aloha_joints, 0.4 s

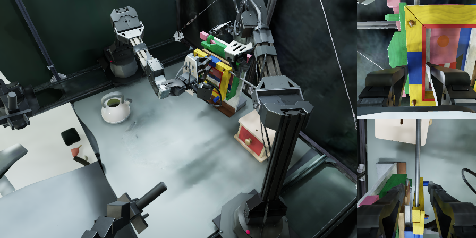R joints -29 15 -34 -2 110 -40, 209 -116 299, 2 -5 -100, -98 -19 -1, 31. L joints -5 34 -18 84 103 -17, 170 5 277, 99 15 -3, -3 0 -100, 25. Camera -311 -529 794, 35 55 -76, 84 -55 -1
[-0.079, 0.601, -0.317, 1.465, 1.791, -0.288, 0.41, -0.511, 0.263, -0.600, -0.039, 1.925, -0.695, 0.51]

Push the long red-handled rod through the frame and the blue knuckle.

[-0.079, 0.599, -0.326, 1.467, 1.794, -0.277, 0.00, -0.570, 0.228, -0.559, 0.032, 1.908, -0.744, 0.52]
